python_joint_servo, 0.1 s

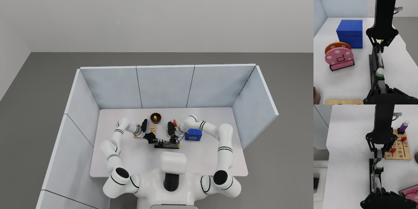R joints 71 89 -146 -64 -82 -59 137, 371 -26 112, 1 34 -94, 100 -2 0, 6. L joints -47 -99 104 36 89 76 -84, 383 84 88, -2 -65 -76, -100 3 0, 16. Camera -181 45 1381, 57 3 -82, 2 -100 -2
right.servo_j([1.248, 1.556, -2.550, -1.119, -1.435, -1.021, 2.388])
right.gripper.move(0.006)
left.servo_j([-0.827, -1.725, 1.808, 0.635, 1.547, 1.333, -1.463])
left.gripper.move(0.016)

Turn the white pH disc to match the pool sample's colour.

right.servo_j([1.048, 1.498, -2.457, -1.155, -1.346, -0.948, 2.170])
right.gripper.move(0.000)
left.servo_j([-0.827, -1.727, 1.809, 0.635, 1.547, 1.330, -1.463])
left.gripper.move(0.000)
